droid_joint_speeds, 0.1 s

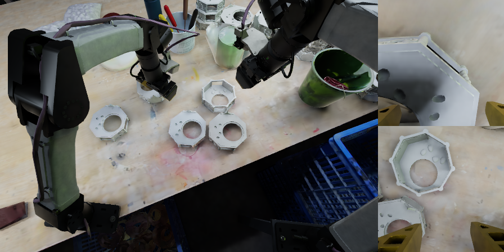R joints 24 111 101 -64 -4 -15, 391 -124 160, 23 18 -96, 64 -77 1, 45. L joints -20 133 107 -66 0 11, 416 163 29, -2 0 -100, -50 -87 1, 80. Camera 56 2 554, 40 7 -91, 9 -99 -3

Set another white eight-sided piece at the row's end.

[0.00, 0.00, 0.00, 0.00, 0.00, 0.00, 0.53, 0.00, 0.00, 0.00, 0.00, 0.00, 0.00, 0.18]
